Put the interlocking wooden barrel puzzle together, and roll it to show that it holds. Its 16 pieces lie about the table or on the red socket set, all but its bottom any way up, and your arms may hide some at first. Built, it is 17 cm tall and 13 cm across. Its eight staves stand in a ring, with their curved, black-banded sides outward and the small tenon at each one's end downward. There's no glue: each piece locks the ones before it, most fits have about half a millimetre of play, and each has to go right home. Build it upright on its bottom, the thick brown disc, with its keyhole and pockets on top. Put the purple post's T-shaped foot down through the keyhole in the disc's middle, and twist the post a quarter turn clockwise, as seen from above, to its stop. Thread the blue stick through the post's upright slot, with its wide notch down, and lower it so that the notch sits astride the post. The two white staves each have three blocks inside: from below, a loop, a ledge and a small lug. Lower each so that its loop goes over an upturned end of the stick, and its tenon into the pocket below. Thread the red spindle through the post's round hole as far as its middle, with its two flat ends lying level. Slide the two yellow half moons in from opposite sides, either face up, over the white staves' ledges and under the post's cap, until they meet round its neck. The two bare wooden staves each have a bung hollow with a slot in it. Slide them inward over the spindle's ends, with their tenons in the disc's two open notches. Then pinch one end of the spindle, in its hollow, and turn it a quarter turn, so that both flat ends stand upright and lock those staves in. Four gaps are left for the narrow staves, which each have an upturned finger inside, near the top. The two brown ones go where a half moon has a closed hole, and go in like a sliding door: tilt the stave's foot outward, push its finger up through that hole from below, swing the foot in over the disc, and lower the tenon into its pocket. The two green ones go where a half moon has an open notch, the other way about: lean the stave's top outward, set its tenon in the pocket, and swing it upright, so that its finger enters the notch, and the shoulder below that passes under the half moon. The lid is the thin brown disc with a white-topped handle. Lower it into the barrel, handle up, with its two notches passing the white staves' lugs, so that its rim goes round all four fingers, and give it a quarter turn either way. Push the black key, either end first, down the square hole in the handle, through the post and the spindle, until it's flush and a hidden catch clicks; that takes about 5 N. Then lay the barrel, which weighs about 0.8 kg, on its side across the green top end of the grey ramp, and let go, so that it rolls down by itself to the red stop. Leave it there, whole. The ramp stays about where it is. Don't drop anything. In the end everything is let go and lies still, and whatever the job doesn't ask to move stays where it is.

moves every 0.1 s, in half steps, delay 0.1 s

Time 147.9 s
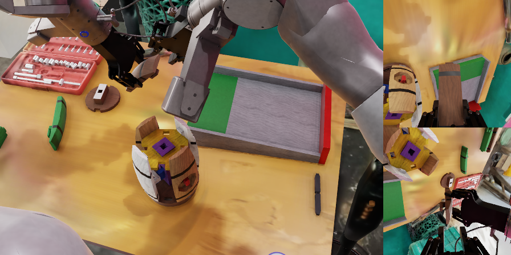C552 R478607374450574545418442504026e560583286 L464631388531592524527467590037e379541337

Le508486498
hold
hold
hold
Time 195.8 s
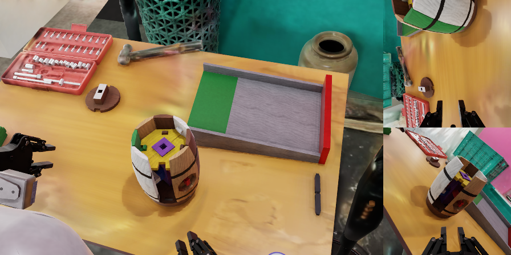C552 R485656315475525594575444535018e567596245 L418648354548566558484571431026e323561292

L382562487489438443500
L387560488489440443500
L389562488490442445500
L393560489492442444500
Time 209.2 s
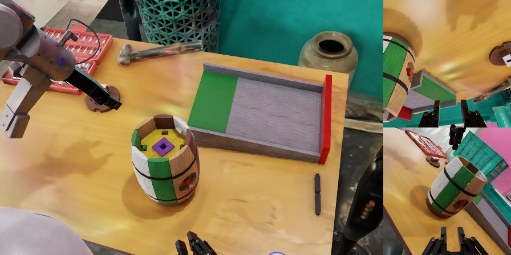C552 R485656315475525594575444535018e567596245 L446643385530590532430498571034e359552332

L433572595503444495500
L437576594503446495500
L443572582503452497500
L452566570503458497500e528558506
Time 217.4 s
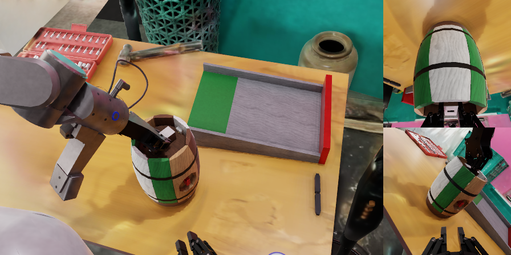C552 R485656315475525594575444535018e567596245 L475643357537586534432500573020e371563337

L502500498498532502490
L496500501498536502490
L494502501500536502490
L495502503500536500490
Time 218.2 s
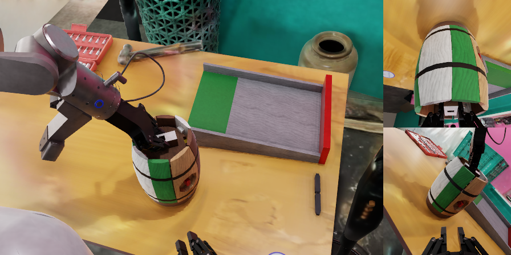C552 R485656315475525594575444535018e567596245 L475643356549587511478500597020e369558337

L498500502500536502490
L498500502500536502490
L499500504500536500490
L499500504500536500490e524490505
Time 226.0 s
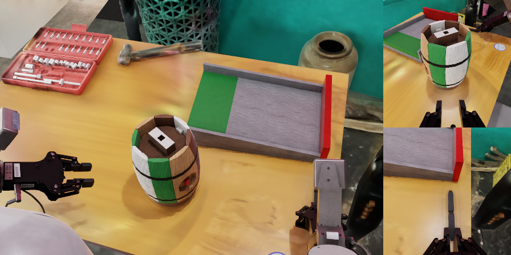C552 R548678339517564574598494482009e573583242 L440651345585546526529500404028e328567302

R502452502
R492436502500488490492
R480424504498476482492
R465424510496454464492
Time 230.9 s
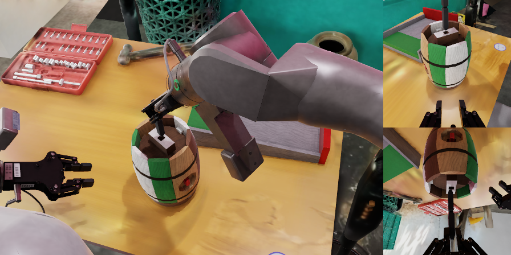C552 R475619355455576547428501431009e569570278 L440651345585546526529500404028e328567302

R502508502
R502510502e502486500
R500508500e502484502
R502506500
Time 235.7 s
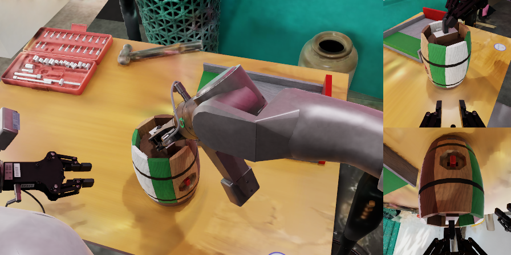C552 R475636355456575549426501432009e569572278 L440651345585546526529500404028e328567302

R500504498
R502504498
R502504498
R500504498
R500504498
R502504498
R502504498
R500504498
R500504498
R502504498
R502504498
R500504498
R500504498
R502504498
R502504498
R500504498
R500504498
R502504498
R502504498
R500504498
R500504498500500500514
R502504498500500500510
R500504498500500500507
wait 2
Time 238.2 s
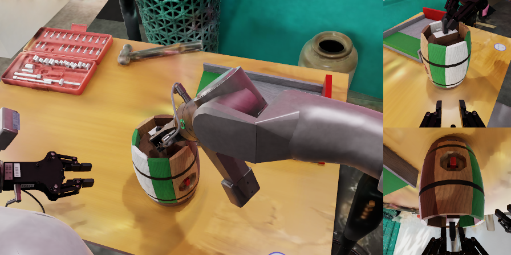C552 R475636355456575549426501432018e569572279 L440651345585546526529500404028e328567302

hold
R497486503
R495470505
R489462513
R485466518
R490480512
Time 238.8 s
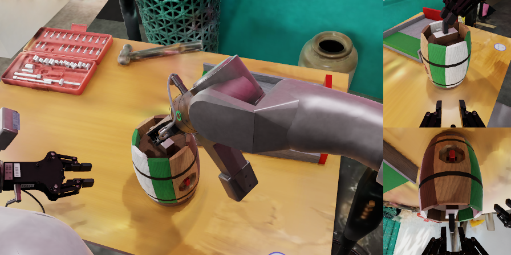C552 R474632356456576548426500432018e568571280 L440651345585546526529500404028e328567302

R498490509
R499496504500500500482
R499496504500500500482
R498494502500500500492
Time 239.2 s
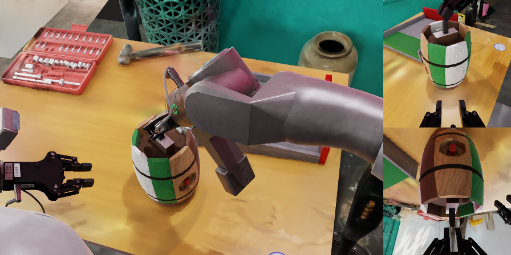C552 R473631357456576549427501432004e568571281 L440651345585546526529500404028e328567302

R500494502
R500494502
R498496502
R498496502
R500496502
R500496502
R498496502
R498496502
R500496502
R500496502
R500496502
R498496502
R498496502
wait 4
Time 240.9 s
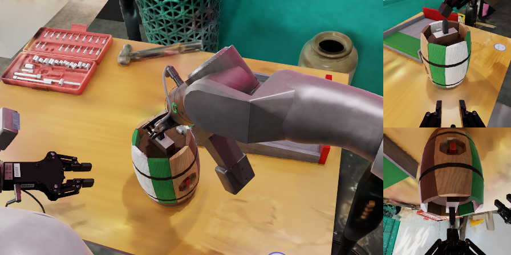C552 R473630357456576549427501432000e567570281 L440651345585546526529500404028e328567302

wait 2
R500504500
R500506500
R500510500
R500512498
R499512496
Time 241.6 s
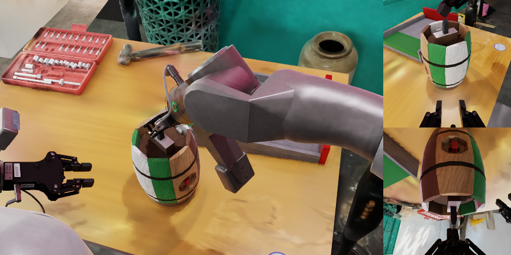C552 R473631358456575549426501432000e567570281 L440651345585546526529500404028e328567302

R499512496
R500512498
R499514496
R501514496
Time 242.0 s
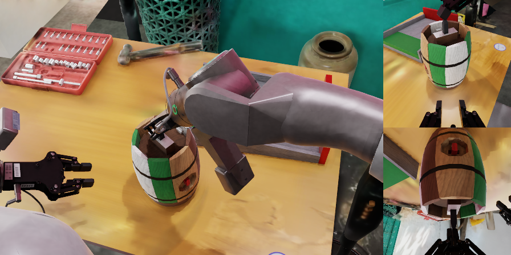C552 R473632358456575549426501432000e567571281 L440651345585546526529500404028e328567302

R501514496
R501514496
R501516496
R501516496
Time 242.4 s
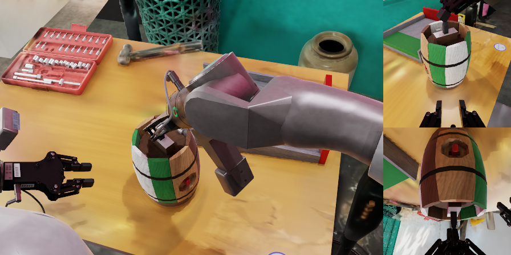C552 R473633358456575549426501432000e567571281 L440651345585546526529500404028e328567302

R501518496
R501514496
R501514494
R501514494
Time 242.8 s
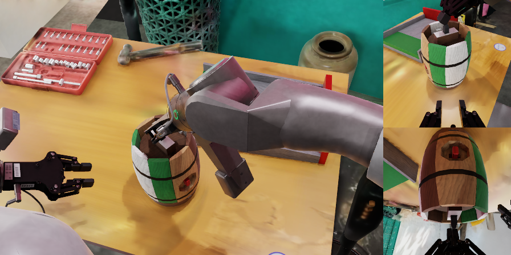C552 R473635358456575549426501432000e567572281 L440651345585546526529500404028e328567302

R501518494
R501518496
R501514496
R501514496
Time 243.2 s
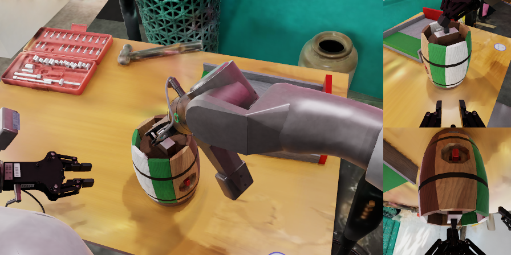C552 R473636358456575549426501432000e567572281 L440651345585546526529500404028e328567302

R501516494
R501518494
R501516494
R501516496
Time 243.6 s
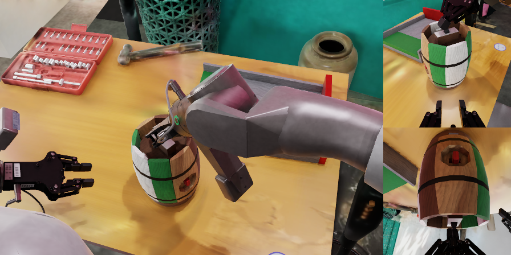C552 R473637358456575549426501432000e567573281 L440651345585546526529500404028e328567302

R501518496
R501516494
R501516494
R501516496
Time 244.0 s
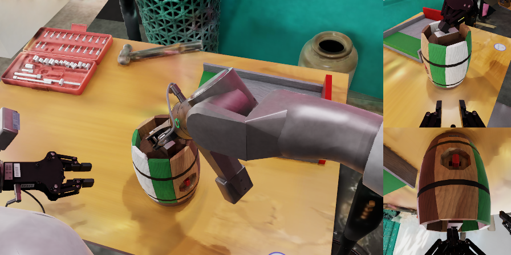C552 R473639358456575549426501432000e567573281 L440651345585546526529500404028e328567302

R501514494
R503514493
R503514493
R503512493
R502512491
R502514491
R502512491
R502512491
R502514491
R507504486
R512496481
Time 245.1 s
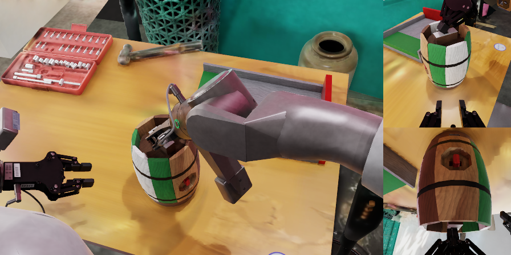C552 R473639358455574550426501432000e567573281 L440651345585546526529500404028e328567302

R519482475
R523468472
R523460474494514501500
R521460477488528501500
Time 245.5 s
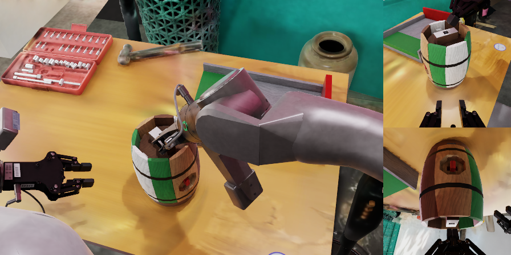C552 R477636353457576548425500434000e569572278 L440651345585546526529500404028e328567302

R505474493478546501540
R493492506468564503540
R483500508462570504540
R485502507462572502531e439510583
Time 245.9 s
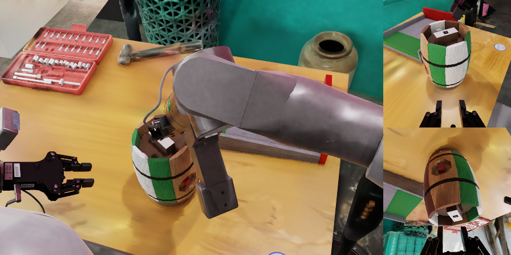C552 R479632352475585546405489470035e565572283 L440651345585546526529500404028e328567302

R485498514463570500518
R484498512464568502508
R485498514464570502500
R496496519467570497500e438394563
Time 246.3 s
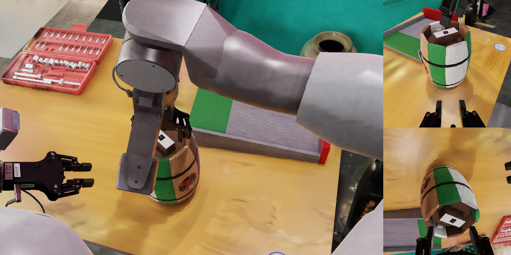C552 R476633352492596525405485527059e553569299 L440651345585546526529500404028e328567302

R500494520470564496500
R502494520474556495500
R501500512479542499500e460458523
R503500512487528499500
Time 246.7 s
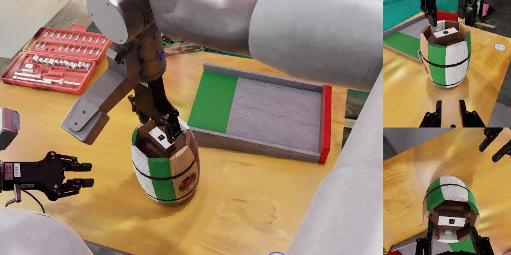C552 R474632354499600504426497568059e542555308 L440651345585546526529500404028e328567302

R504500509495514497500
hold
hold
hold
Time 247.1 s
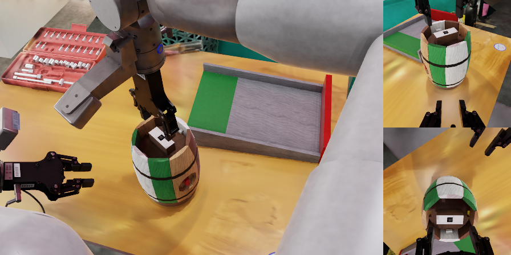C552 R474632356500600500433500574059e539552310 L440651345585546526529500404028e328567302

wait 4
R502518500
R502538498500502500500
R501546496
R499544496e489490505
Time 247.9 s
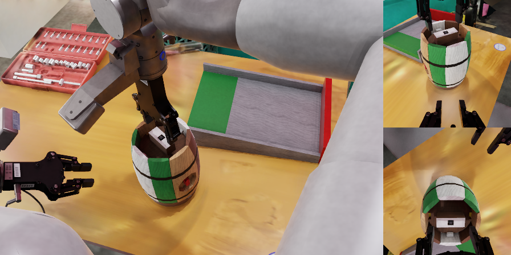C552 R475636356501600501433500575059e539553310 L440651345585546526529500404028e328567302

R500534498e487478505
R507520503
R500512502
R498510500
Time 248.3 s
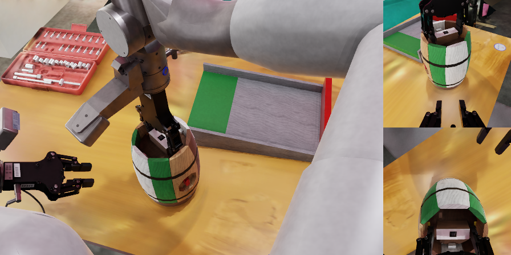C552 R475643356501600500434500575059e537551311 L440651345585546526529500404028e328567302

R500508498e490478502
R500504498e492476502
R503498503502498498460
R498498500500498500460
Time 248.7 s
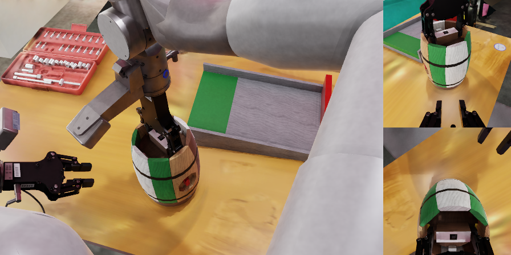C552 R475644356501600500434500575055e536549311 L440651345585546526529500404028e328567302

R500500500500500500460
R500500500500500500460
R500500500500500502460
hold
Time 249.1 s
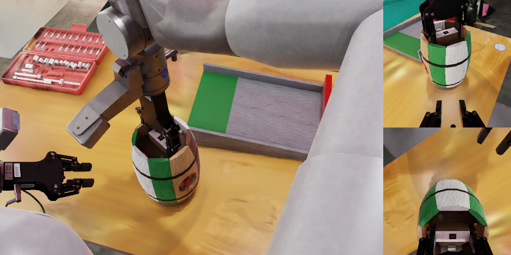C552 R475644356501600500433500575052e536549311 L440651345585546526529500404028e328567302

hold
hold
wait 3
R500490498 L494500510
R500480498 L486500520
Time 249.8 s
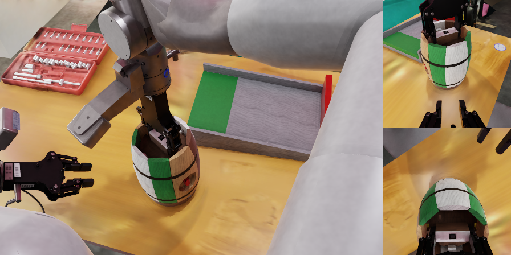C552 R475643356500600500434500575052e536549311 L440651345585547526529500404028e328567302

R498462500 L476500538
R497446507e491448496 L471498552
R503440514510502508490e514440480 L468498556
R516442517519502510490 L468498556
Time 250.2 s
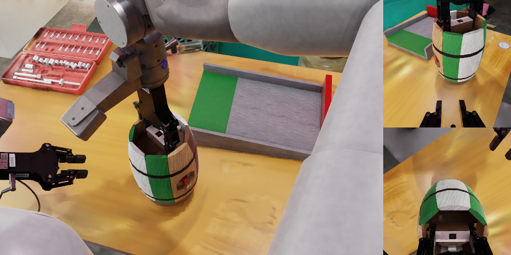C552 R474637354499600499433499575052e538544309 L436652351585547525529499404028e328567302

R530456516527506521490 L470498550
R533464517537508529490 L475498544
R537464518540512530490 L483496535
R537466518538512531490 L488496527
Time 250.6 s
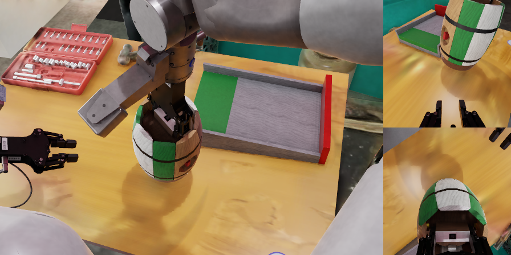C552 R480630358483596521439473575052e552541298 L430652360585547526529499404028e328566302

R538468524537516529490 L495496513
R540468530539520526490 L499498506
R536478531538524524490 L502498502
R530484532538526524490
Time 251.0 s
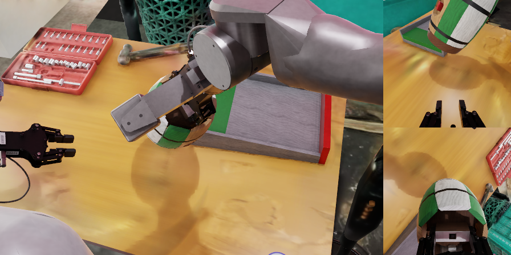C552 R488623364469579553460439568052e568547281 L428652362584547526530500404028e329566302

R526494533537528520490
R522502534536530516490
R516514535536532513490e499566504
R510522537536532513490e488578519
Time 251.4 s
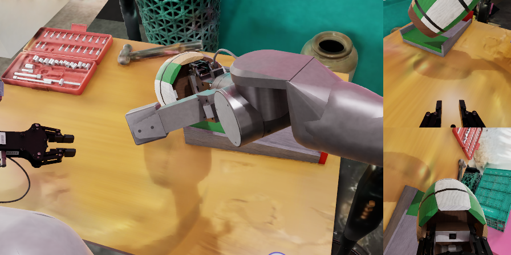C552 R494624372477558578483418555052e570558277 L428651362585547526530500404028e329566303

R502530538535532511490
R499536541534532507490
R497542544531534503490
R494544544533536503490
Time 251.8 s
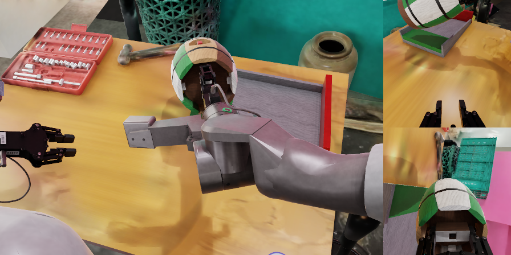C552 R497630379494538592497408538052e565574283 L429651362585547526529500404028e329566303

R492544545535534500490
R494546544533534499490
R497544533524526499490
R497538523518518498490e429576487
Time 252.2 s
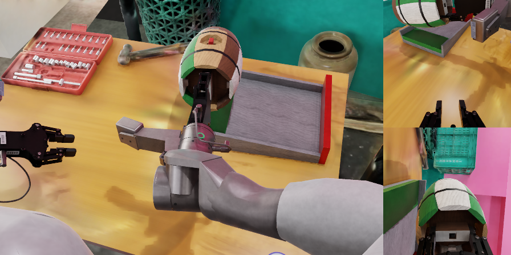C552 R496640388517517597503401517052e549598287 L429651362585547526529500404028e329566303

R499530513512510499490e456548485
R497524505506504501490
R499516504
R499504506506500499490
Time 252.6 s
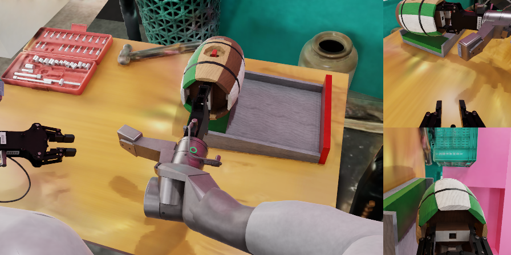C552 R496649389523513596503401513052e540607285 L429651362585547526529500404028e329566303

R497492507506500499490
R497484507506500499490
R497480507506500499490
R499480506506500499490
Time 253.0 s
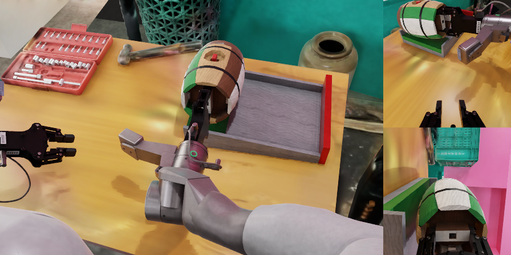C552 R496652389524513596503401513052e539608284 L429651362585547526529500404028e329566303

R497480507506500499490
R497480507506498499490
R497480507506498501490
R497480507506500501490
R498480509508500498490
R497480507508500498490
R497480507506500499490
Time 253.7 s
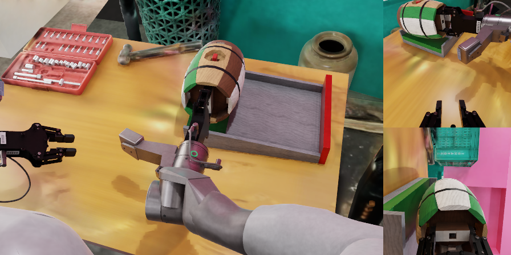C552 R497652389524513596504401513052e539608284 L429651362585547526529500404028e329566303

R497480507
R497480507506498499490
R495480507506498499490
R495478507506500499490
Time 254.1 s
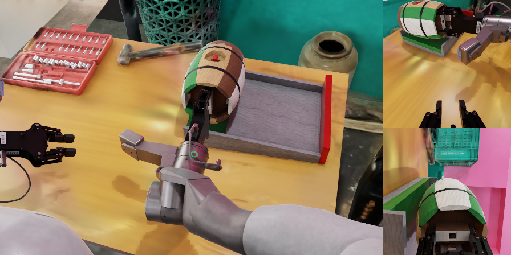C552 R497652389524513596503401513052e539608284 L429651362585547526529500404028e329566303

R498478509506500499490
R496478509506498501490
R496478509506498501490
R498476509506500499490
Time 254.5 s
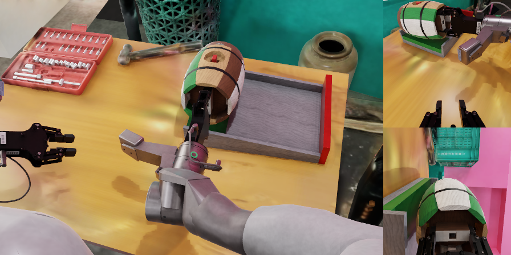C552 R496652389523513596504401513052e539608284 L429651362585547526529500404028e329566303

R500476508506500499490
R498476509508500498490
R498478509508500498490
R498478509506500499490
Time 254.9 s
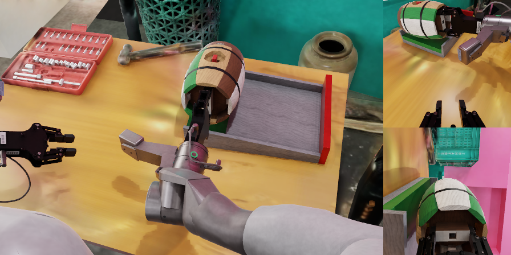C552 R496652389524513596503401513052e539608284 L429651362585547526529500404028e329566303

R497480507506500499490
R497480507506498499490
R497478507506498499490
R497478507506500499490
